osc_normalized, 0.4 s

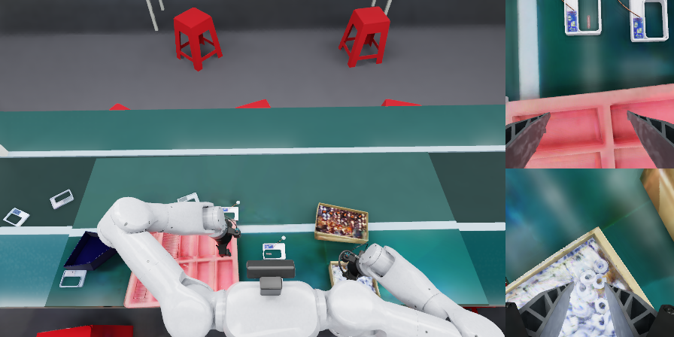R 207 -314 72, 16 21 -96, 83 -56 2, 31. L 307 144 100, 0 -23 -97, -100 2 0, 82. Camera -143 29 1316, 56 1 -83, 0 -100 -2

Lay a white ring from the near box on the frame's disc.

[0.004, 0.001, -0.056, -0.048, 0.040, 0.058, 0.29, 0.006, 0.225, 0.053, -0.034, 0.003, -0.006, -0.99]
